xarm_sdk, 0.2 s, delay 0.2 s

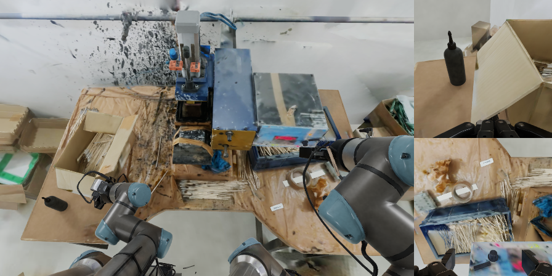R 376 -287 418, 48 2 -88, 0 100 2, 87. L 329 479 88, 18 77 -61, 98 -22 1, 1. Camera 77 16 996, 50 2 -87, 4 -100 0
right.set_servo_cartesian([376.2, -286.7, 417.9, 178.6, 28.7, 179.2])
right.set_gripper_position(847)
left.set_servo_cartesian([329.5, 479.1, 87.7, 179.4, -52.4, 77.9])
left.set_gripper_position(5)

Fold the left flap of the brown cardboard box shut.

left.set_servo_cartesian([306.0, 486.0, 115.9, 179.4, -52.3, 78.0])
left.set_gripper_position(4)
